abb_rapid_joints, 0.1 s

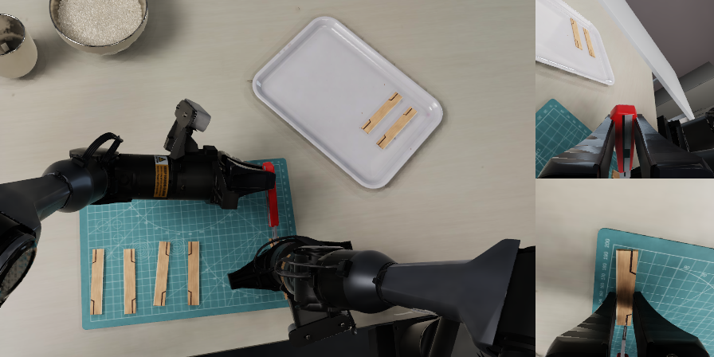R joints 66 91 -24 -24 23 -105, 150 -136 17, 23 1 -97, -10 99 -2, 14. L joints -42 121 -60 66 -65 -81, 258 -118 83, -7 -97 -23, -63 -13 76, 17. Camera -2 -1 850, 31 -15 -94, -16 -98 10
T_ROB_R: MoveAbsJ [65.9,90.7,-24.3,-24.4,22.9,-105.4], vmax, fine, tool0;
T_ROB_R: g_MoveTo 13.7;
T_ROB_L: MoveAbsJ [-42.4,121.5,-60.5,66.2,-64.9,-81.2], vmax, fine, tool0;
T_ROB_L: g_MoveTo 16.5;

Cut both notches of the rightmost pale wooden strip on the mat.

T_ROB_R: g_MoveTo 0.0;
T_ROB_L: MoveAbsJ [-41.9,122.0,-61.1,66.9,-64.8,-81.4], vmax, fine, tool0;
T_ROB_L: g_MoveTo 0.0;
